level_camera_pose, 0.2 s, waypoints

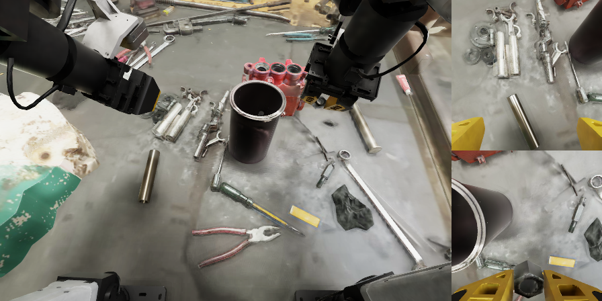R 177 278 287, 4 96 27, 93 6 -37, 21. L -157 265 288, 25 83 50, 89 0 -45, 68. Camera 546, 2 84 54, 100 -2 0
R544569322504596527593506463021 L461566322525583550589500455068

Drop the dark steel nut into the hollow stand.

R537569326500596529599503490000 L461566322525583550589500455069
